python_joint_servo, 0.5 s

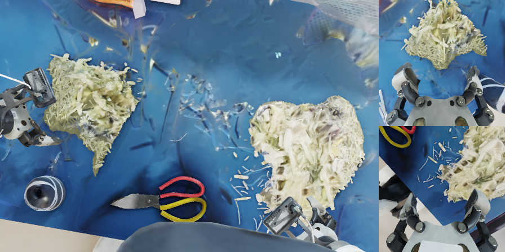R joints -88 -7 35 -136 -52 14 29, 199 -185 75, 35 41 -84, 80 -60 3, 120. L joints 98 -20 -74 -101 49 -31 -21, 339 348 77, 36 -43 -83, -80 -59 -4, 120. Camera 194 20 1053, 17 3 -99, 16 -99 0
right.servo_j([-1.532, -0.128, 0.615, -2.378, -0.900, 0.242, 0.506])
right.gripper.move(0.120)
left.servo_j([1.715, -0.357, -1.291, -1.754, 0.857, -0.547, -0.362])
left.gripper.move(0.120)

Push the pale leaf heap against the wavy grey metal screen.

right.servo_j([-1.576, 0.040, 0.600, -2.360, -0.706, 0.351, 0.259])
